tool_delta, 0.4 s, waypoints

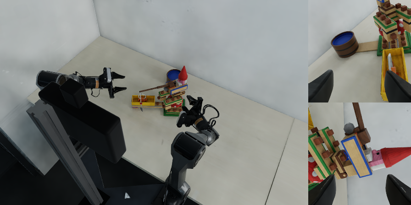R 148 953 729, -34 17 93, 31 -91 28, 57. L -170 1000 901, 90 32 28, 16 37 -92, 57. Camera 1176, -1 79 61, 100 1 0

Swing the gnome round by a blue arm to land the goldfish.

R503496463501485537501 L500500500500500500501
